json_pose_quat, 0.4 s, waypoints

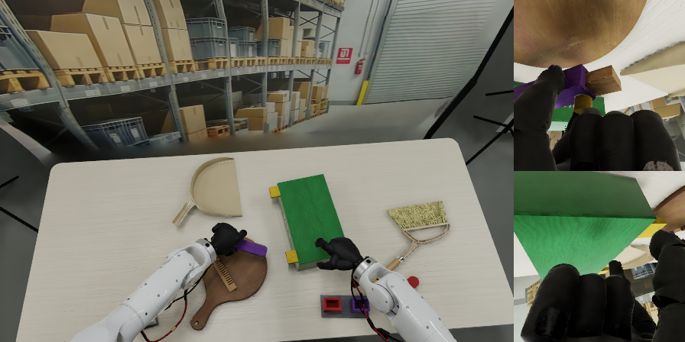R 438 -158 130, 6 81 -58, -100 4 -5, 46, tips 3 -108 208, 10 -166 201, -3 -123 128, 10 -123 116, 29 -121 107. L 511 102 83, -7 -47 -88, 94 -34 11, 32, tips -4 125 221, -6 163 205, -14 122 126, 0 125 114, 14 123 106. Camera 61 51 1369, 49 -2 -87, -7 -100 -1
{"right": {"position": [0.438, -0.158, 0.130], "rotation": [0.344, -0.625, 0.633, 0.300], "gripper": 0.046, "thumb": [0.003, -0.108, 0.208], "index": [0.010, -0.166, 0.201], "middle": [-0.003, -0.123, 0.128], "ring": [0.010, -0.123, 0.116], "little": [0.029, -0.121, 0.107]}, "left": {"position": [0.511, 0.102, 0.083], "rotation": [0.180, 0.801, 0.547, -0.165], "gripper": 0.032, "thumb": [-0.004, 0.125, 0.221], "index": [-0.006, 0.163, 0.205], "middle": [-0.014, 0.122, 0.126], "ring": [0.000, 0.125, 0.114], "little": [0.014, 0.123, 0.106]}}

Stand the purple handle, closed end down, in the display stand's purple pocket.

{"right": {"position": [0.411, -0.262, 0.121], "rotation": [0.326, -0.669, 0.595, 0.302], "gripper": 0.048, "thumb": [0.004, -0.108, 0.208], "index": [0.010, -0.165, 0.201]}, "left": {"position": [0.472, 0.031, 0.135], "rotation": [0.194, 0.917, 0.338, -0.089], "gripper": 0.000, "thumb": [-0.004, 0.124, 0.221]}}
